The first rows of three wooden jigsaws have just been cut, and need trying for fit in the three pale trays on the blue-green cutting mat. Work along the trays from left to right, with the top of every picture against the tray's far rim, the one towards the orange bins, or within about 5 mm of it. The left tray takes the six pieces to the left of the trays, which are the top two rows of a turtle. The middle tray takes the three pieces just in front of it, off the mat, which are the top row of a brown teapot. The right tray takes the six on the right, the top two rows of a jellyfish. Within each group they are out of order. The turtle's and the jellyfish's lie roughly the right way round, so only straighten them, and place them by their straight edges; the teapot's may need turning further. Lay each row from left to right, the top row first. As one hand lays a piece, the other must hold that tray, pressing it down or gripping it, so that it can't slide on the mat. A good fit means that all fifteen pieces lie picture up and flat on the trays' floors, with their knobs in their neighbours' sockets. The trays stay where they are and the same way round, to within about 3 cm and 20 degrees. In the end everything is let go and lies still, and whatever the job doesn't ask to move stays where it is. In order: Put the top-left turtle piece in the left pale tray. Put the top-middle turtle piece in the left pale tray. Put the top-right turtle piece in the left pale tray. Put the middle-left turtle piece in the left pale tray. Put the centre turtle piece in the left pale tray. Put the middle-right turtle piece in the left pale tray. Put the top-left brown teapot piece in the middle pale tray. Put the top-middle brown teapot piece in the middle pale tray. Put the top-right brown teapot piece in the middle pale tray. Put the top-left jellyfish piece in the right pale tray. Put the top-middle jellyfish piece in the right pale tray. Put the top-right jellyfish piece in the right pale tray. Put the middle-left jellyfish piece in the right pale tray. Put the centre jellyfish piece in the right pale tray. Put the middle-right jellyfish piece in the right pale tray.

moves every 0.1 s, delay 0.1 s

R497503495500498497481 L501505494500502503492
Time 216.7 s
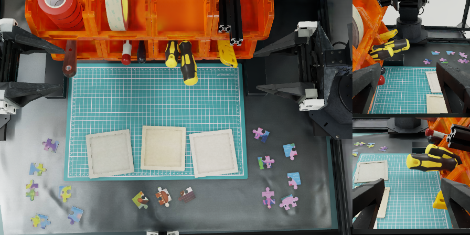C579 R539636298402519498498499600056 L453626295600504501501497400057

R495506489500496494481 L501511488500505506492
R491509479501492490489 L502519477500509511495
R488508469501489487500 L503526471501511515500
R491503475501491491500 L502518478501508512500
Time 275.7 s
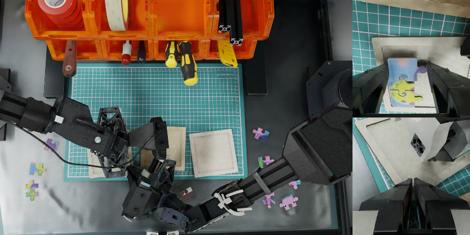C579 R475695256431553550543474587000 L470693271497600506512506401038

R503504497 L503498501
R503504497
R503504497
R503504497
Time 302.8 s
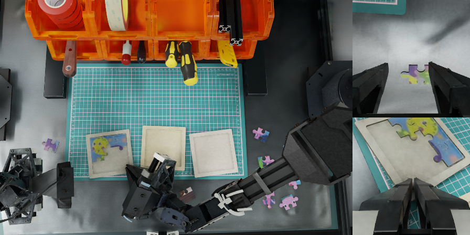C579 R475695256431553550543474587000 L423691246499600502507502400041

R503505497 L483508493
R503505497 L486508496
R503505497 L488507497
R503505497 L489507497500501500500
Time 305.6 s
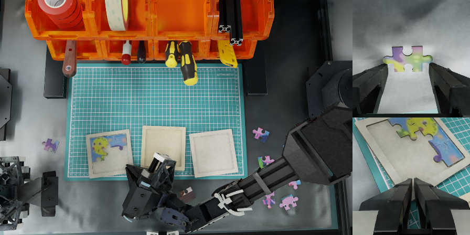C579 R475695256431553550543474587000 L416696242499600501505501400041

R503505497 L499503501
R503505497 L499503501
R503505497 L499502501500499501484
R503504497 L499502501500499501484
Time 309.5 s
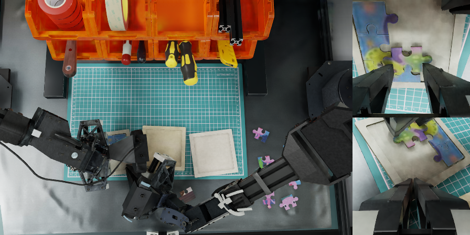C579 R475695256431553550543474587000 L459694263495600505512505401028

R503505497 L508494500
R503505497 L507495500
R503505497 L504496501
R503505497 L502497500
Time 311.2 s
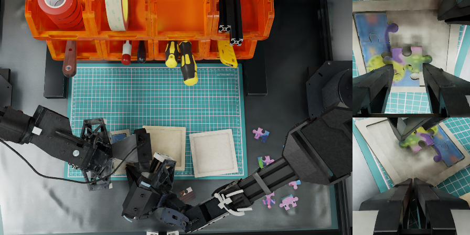C579 R475695256431553550543474587000 L462692263499600504511504401028

R503504497 L500505503
R503505497 L500505502
R503505497 L499507502
R503505497 L499506502
R503505497 L499506503
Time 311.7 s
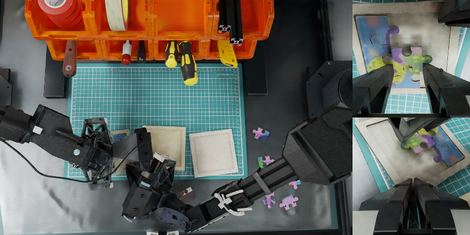C579 R475695256431553550543474587000 L462692264499600503511503401028

R503505497 L498506502
R503505497 L498506502
R503504497 L499504502
R503505497 L499503502
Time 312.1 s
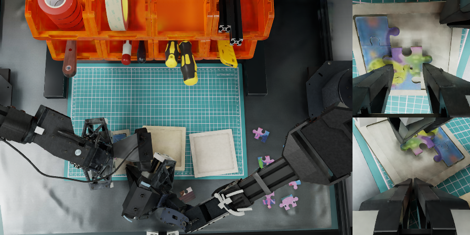C579 R475695256431553550543474587000 L462693264498600504511504401028

R503505497
R503505497
R503505497
R503505497
R503505497
R503505497
R503505497
R503504497 L499499500
R503504497 L499498500
R503505497 L499498500
R503505497 L499499500
R503505497 L499500500
R503504497 L499501500
R503505497
R503505497
R503505497
R503505497
R503505497
R503505497
R503505497
R503505497
R503505497
R503505497
R503505497
R503505497
R503505497
R503505497
R503505497
R503504497 L501497499
R503504497 L501494500
R503504497 L499494498
R503505497 L499494495
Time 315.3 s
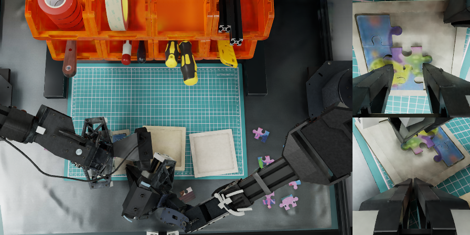C579 R475695256431553550543474587000 L461694265496600505511505401028

R503505497 L500494494
R503505497 L500496494
R503505497 L500497496
R503505497 L502497498
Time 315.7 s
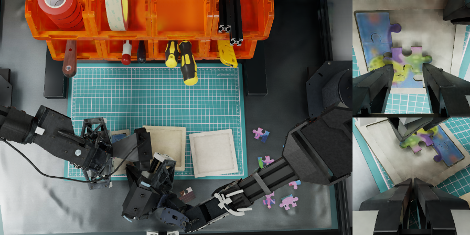C579 R475695256431553550543474587000 L461694264497600505511505401028

R503505497 L502497499
R503505497 L503498500
R503505497 L503498500
R503505497 L503498500
R503505497 L503499500
R503505497 L503499501
R503505497 L503500501
R503505497 L502501501
R503505497
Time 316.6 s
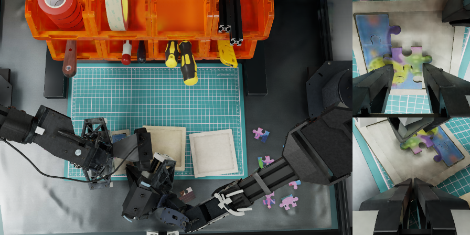C579 R475695256431553550543474587000 L461694264498600504511504401028

R503505497
R503505497
R503505497
R503505497
R503505497
R503505497
R503505497
R503505497
R503505497
R503505497
R503504497
R503505497
R503505497 L501499500500500500509
R503505497 L501499500500500500509
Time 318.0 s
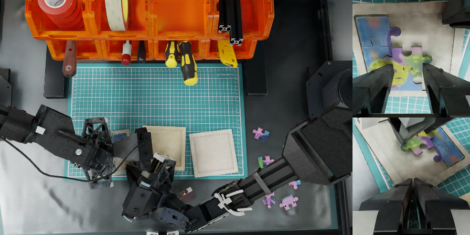C579 R475695256431553550543474587000 L462694264498600504511504401030

R503504497 L501499500500500500506
R503505497
R503505497
R503504497
R503505497
R503505497
R503504497
R503505497
R503505497
R503505497
R503505497
R503505497
R503504497
R503505497
R503505497
R503505497
R503505497
R503505497 L500496499
R503505497 L501491500
R503505497 L502491506502500500500
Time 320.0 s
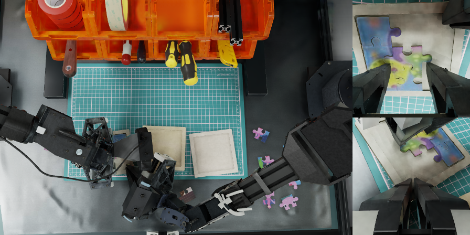C579 R475695256431553550543474587000 L462693264497600504511505401036

R503504497 L504491512504500500500
R503505497 L506493518506500500500
R503505497 L507495521506500500500
R503504497 L505499514504499500500
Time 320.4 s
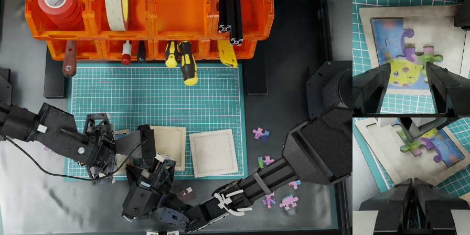C579 R475695256431553550543474587000 L463692269496599510510510401036

R503504497 L503502507
R503505497 L501503502
R503505497 L500503501
R503505497 L500503501
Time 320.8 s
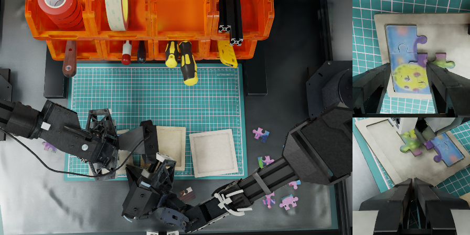C579 R475695256431553550543474587000 L464692270496599512510512401036

R503504497 L500503501
R503505497 L500503501
R503505497 L499504501
R503505497 L498505502
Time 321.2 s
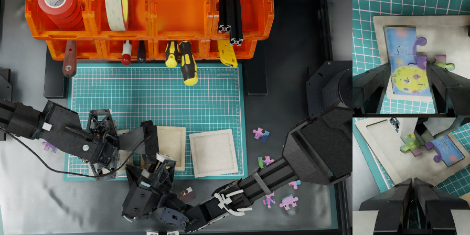C579 R475695256431553550543474587000 L464693270496599512510512401036

R503505497 L498505502
R503505497 L497505502
R503504497 L496504503
R503504497 L496503502
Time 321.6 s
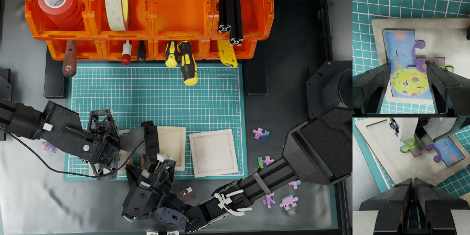C579 R475695256431553550543474587000 L464693270497599511511512401036

R503505497 L497501502
R503505497 L497500502
R503505497 L498499502
R503505497 L498496501
R503504497 L498494501
R503505497 L497495495498500500500
R503505497 L497495490496500499500
R503505497 L497495487496500498500
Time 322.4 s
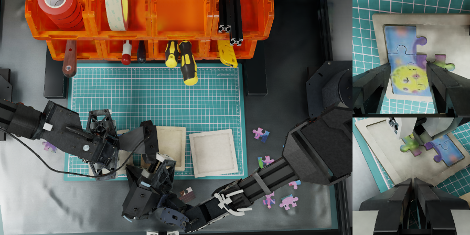C579 R475695256431553550543474587000 L463693270495599510512511401036

R503505497 L497495488496501498500
R503505497 L495496488497501498500
R503504497 L495496488497501498500
R503505497 L495496488496501498500
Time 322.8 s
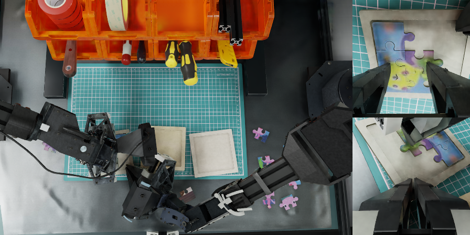C579 R475695256431553550543474587000 L463693267496600507512507401036

R503505497 L497495491497501499500
R503505497 L498497495
R503505497 L498499496
R503504497 L498499497
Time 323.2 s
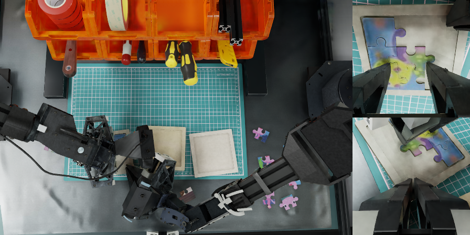C579 R475695256431553550543474587000 L462693265497600504513505401036

R503505497 L498499497
R503505497 L497499497
R503504497 L497499497
R503505497 L497499497
R503505497 L497499497
R503504497 L498498498
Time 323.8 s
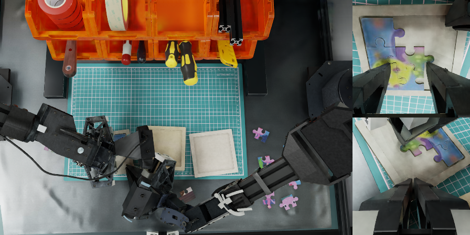C579 R475695256431553550543474587000 L462693265497600504512505401036

R503505497 L499498498
R503505497 L500498500
R503504497
R503504497
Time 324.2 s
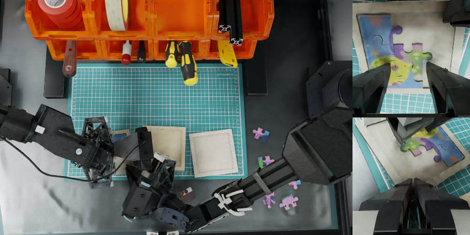C579 R475695256431553550543474587000 L462693264497600504511504401036

R503505497
R503505497
R503505497
R503505497 L491495502500506500506
R503505497 L481491503499511500506
R503505497 L470492504499513500500
R503505497 L463496504498512500500
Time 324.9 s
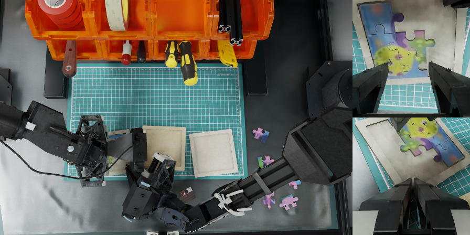C579 R475695256431553550543474587000 L456690265498600503501503400041

R503505497 L461499505499510501500
R503504497 L460502506499510501500
R503505497 L460505506499510501500
R503505497 L462506505499510501500
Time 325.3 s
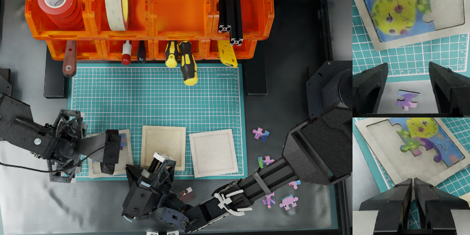C579 R475695256431553550543474587000 L443690268498600502487502401041

R503505497 L473505503499506501500
R503505497 L478506503500505501500
R503505497 L481508503500505501500
R503505497 L482509503500505501500
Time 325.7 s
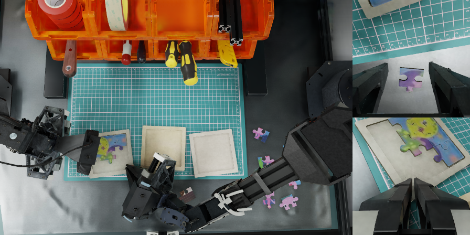C579 R475695256431553550543474587000 L434691269499600501480501402041

R503504497 L485508502500504501500
R503505497 L486508502500503501500
R503505497 L488507502500503501500
R503505497 L489506502500503501500
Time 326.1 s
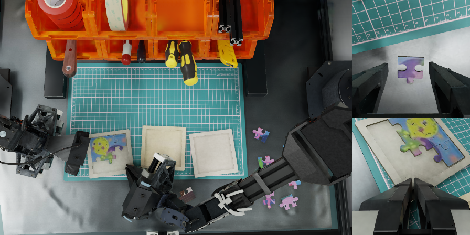C579 R475695256431553550543474587000 L430692269499600500476500403041

R503505497 L490506501500503502500
R503505497 L490506501500502502500
R503505497 L491506501
R503505497 L494505501
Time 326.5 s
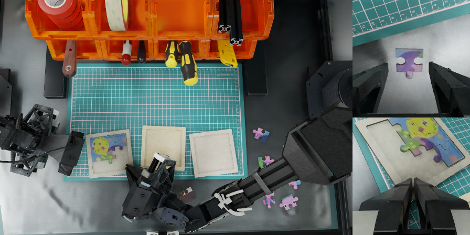C579 R475695256431553550543474587000 L427693270499600500473499404041

R503505497 L497504501
R503505497 L498504500
R503505497 L497504501
R503505497 L497504501
R503505497 L498503500
R503505497 L498503500
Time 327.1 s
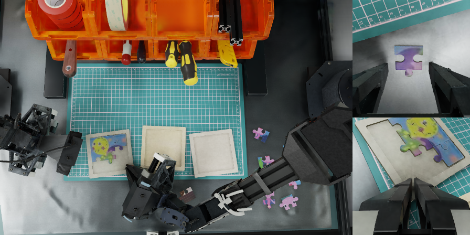C579 R475695256431553550543474587000 L426694270499600500473499404041

R503505497 L499502500
R503505497
R503505497
R503505497
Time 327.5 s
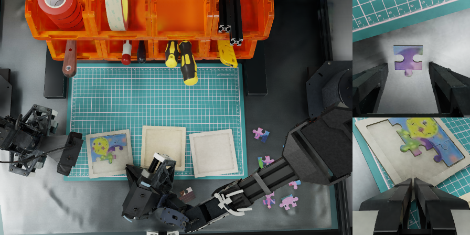C579 R475695256431553550543474587000 L426694270498600500473499404041

R503505497
R503505497
R503505497 L500503500500502500500
R503505497 L500505500
R503505497 L500506500
R503505497 L499506501
R503505497 L499504501
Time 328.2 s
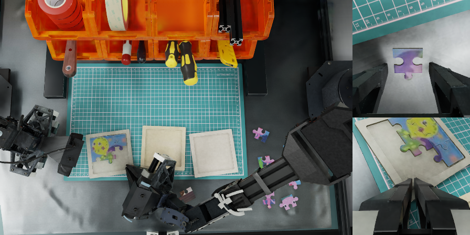C579 R475695256431553550543474587000 L426696270498600500472499404041

R503504497 L499503501
R503505497 L499502501
R503505497 L499503501
R503505497 L499502500
R503505497 L499502501
R503504497 L499502501501501500483
R503505497 L499503501501501500483
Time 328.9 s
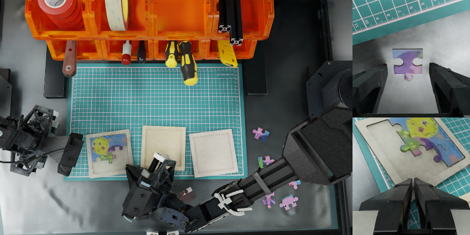C579 R475695256431553550543474587000 L426696270499600500471500404035

R503505497 L499501500500501500490
R503505497 L499500500
R503505497
R503505497
R503505497 L499496500
R503505497 L499493500
R503505497 L504488499501498500500
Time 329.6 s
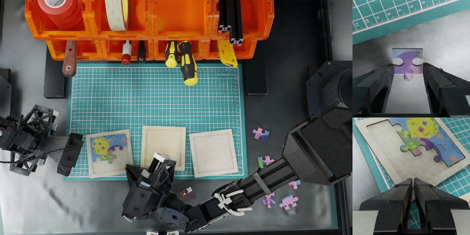C579 R475695256431553550543474587000 L426695270498600501471500404028

R503505497 L509485497501496500500
R503505497 L525483494501493499500
R503505497 L536483491502490498500
R503505497 L533487493502491499500
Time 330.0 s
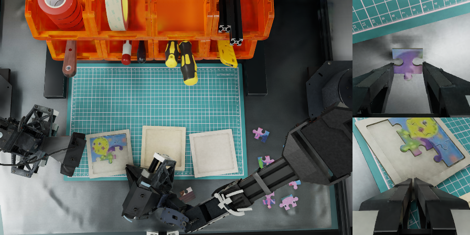C579 R475695256431553550543474587000 L430691269497600503477502403028

R503505497 L536490494502491499500
R503505497 L540492495502489499500
R503505497 L539493495502490498500
R503504497 L541493495502490498500
